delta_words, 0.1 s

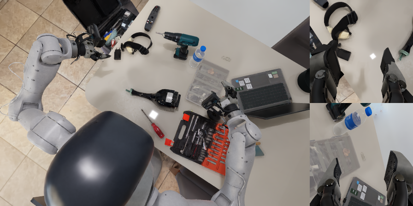R 292 807 214, -23 38 90, 52 -73 44, 71. L -236 820 402, 73 62 29, 36 1 -93, 58. Camera 1086, 0 99 17, 100 0 0

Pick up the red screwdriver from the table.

R left 21 down 10 near 2 ccw 8 tipright 6 close 1 L right 1 up 5 near 7 tipnear 2 cw 1 tipleft 2 close 1
